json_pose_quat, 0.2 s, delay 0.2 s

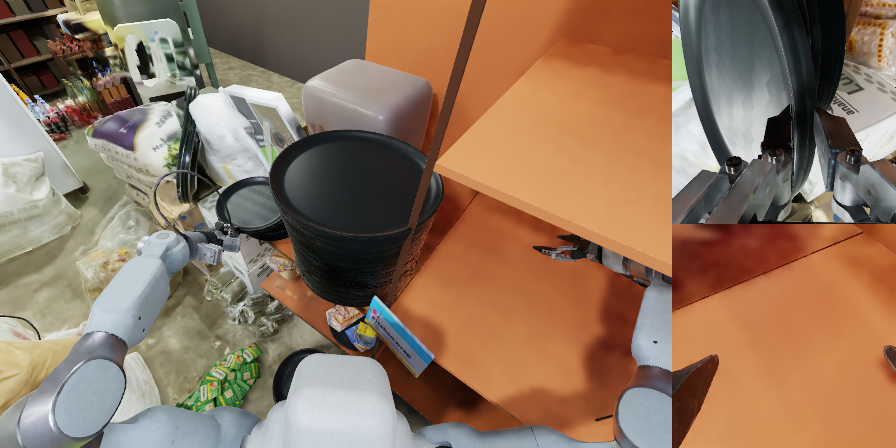R 537 -575 605, 69 42 -59, 49 -87 -5, 101. L 555 349 555, 78 -23 -59, -56 16 -81, 13. Camera -70 2 1305, 67 4 -74, 7 -100 1
{"right": {"position": [0.537, -0.575, 0.605], "rotation": [0.134, -0.865, -0.213, -0.434], "gripper": 0.101}, "left": {"position": [0.555, 0.349, 0.555], "rotation": [0.272, -0.535, 0.713, -0.363], "gripper": 0.013}}

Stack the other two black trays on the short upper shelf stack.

{"left": {"position": [0.571, 0.342, 0.561], "rotation": [0.270, -0.532, 0.715, -0.365], "gripper": 0.000}}
